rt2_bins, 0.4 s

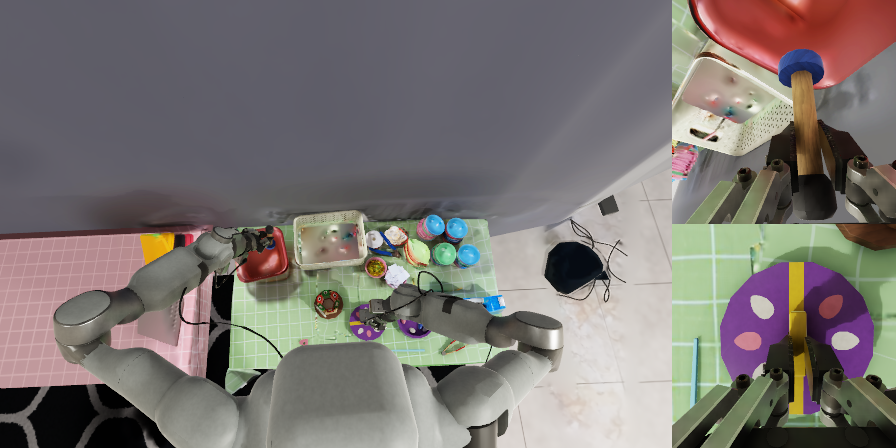R 256 -105 37, -3 30 -95, 100 5 -1, 12. L 528 214 209, 42 -38 -82, 66 75 -1, 17. Camera 69 -4 1486, 36 0 -93, -4 -100 -1

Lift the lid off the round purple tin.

0 128 129 121 128 128 128 154 139 139 119 130 130 146 255
